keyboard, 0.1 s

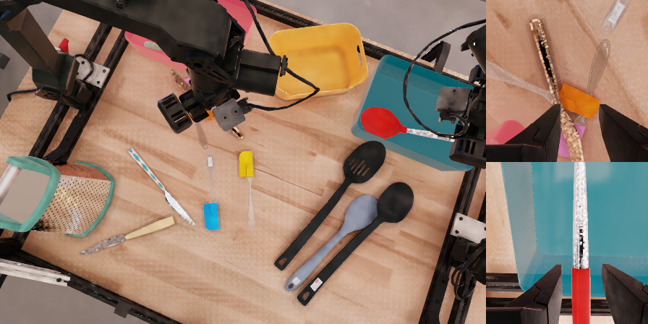R 424 580 162, 18 98 -6, 34 0 94, 24. L -62 586 206, -6 100 -4, -83 -8 -55, 24. Camera 700, 0 99 17, 100 0 0

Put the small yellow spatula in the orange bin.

R> r6 i1 j2 L> d13 f3 s24 e5 l1
